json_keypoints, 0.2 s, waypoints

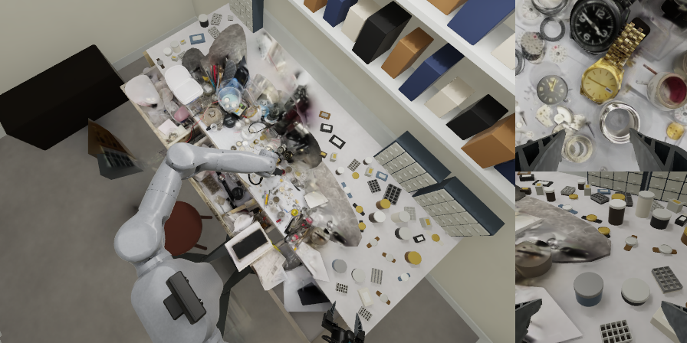R 371 -393 204, 78 32 -54, 40 -92 4, 82. L 508 229 60, 17 11 -98, 51 -86 0, 45. Camera 262 -3 1187, 17 22 -96, 79 -61 0
{"right": {"points": [277.1, -431.1, 269.3, 350.3, -346.4, 202.4, 390.8, -440.1, 206.1]}, "left": {"points": [487.2, 215.8, 177.4, 524.7, 200.8, 59.8, 491.8, 256.5, 60.1]}}

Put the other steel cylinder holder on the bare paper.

{"left": {"points": [492.2, 209.0, 177.9, 530.5, 193.6, 60.7, 497.8, 249.9, 60.7]}}
